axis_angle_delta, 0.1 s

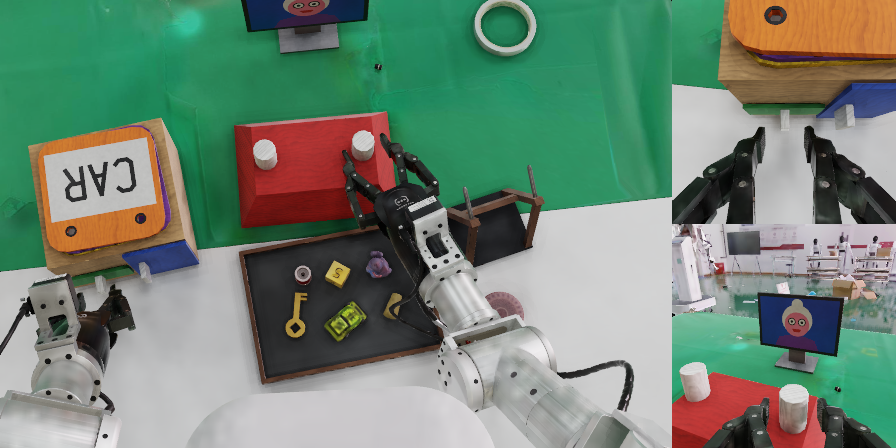R 557 -87 90, 87 31 -38, 32 -95 -2, 50. L 391 291 90, 53 5 -85, 11 -99 1, 38. Camera 139 1 1314, 25 -3 -97, -11 -99 0

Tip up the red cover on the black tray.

right position: 1.2 0.4 -0.3; rotation: -0.62 -0.55 0.57 0.8; gripper: 1.1
left position: 0.0 0.0 0.0; rotation: 0.55 0.42 0.72 0.1; gripper: 3.7
